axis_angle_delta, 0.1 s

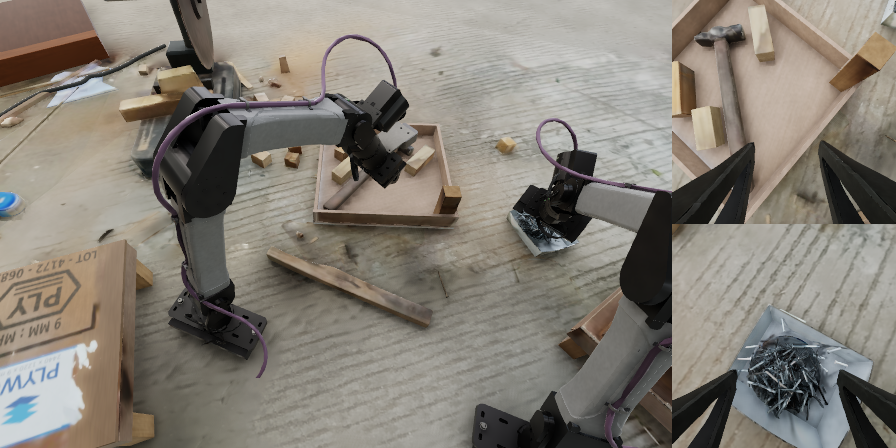R 500 -311 63, 52 -21 -83, -38 -93 0, 89. L 407 85 163, 46 -26 -85, -49 -87 0, 55. Camera -118 7 701, 53 20 -82, 36 -93 1

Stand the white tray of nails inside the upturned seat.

right position: 0.3 0.1 -1.0; rotation: 0.69 -0.65 0.32 0.2; gripper: 8.9
left position: 0.0 0.0 0.0; gripper: 5.6
